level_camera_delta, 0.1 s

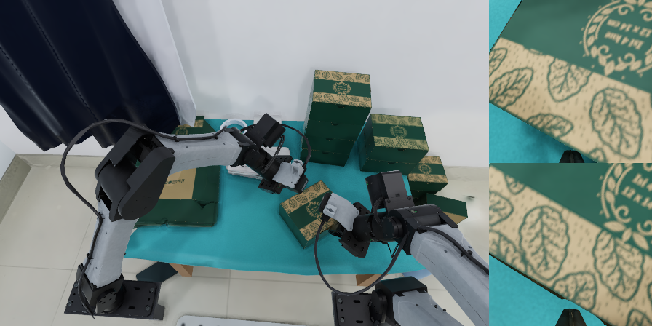R 190 674 237, -43 87 25, 50 0 87, 0. L 112 680 358, 70 67 -23, -50 24 -83, 0. Camera 738, -3 84 55, 100 4 0

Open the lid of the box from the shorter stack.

L502495496499502498500
